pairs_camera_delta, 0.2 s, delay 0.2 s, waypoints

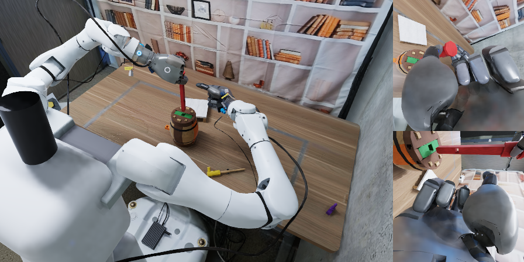R 17 -181 1069, -93 -20 29, -30 1 -95, 47, tips -66 -135 233, -63 -194 232, -28 -136 138, -7 -141 132, 7 -152 120. L -62 -218 1012, 35 -22 91, 92 25 -29, 21, tips -63 151 219, -63 184 220, -32 148 125, -15 158 120, 5 162 111. Camera 965, 0 -68 -73

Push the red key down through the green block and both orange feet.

R: position x=-1 y=+0 z=+0 rotation rx=+0.1 ry=+0.0 rz=+0.1 grip=+3 thumb thumb_x=+0 thumb_y=+0 thumb_z=+0 index index_x=+0 index_y=+1 index_z=+0 middle middle_x=+0 middle_y=+0 middle_z=+0 | L: position x=+2 y=+8 z=+3 rotation rx=-0.4 ry=+0.0 rz=+0.1 grip=-21 thumb thumb_x=+0 thumb_y=+0 thumb_z=+0 middle middle_x=+0 middle_y=+0 middle_z=+0 little little_x=+0 little_y=+0 little_z=+0
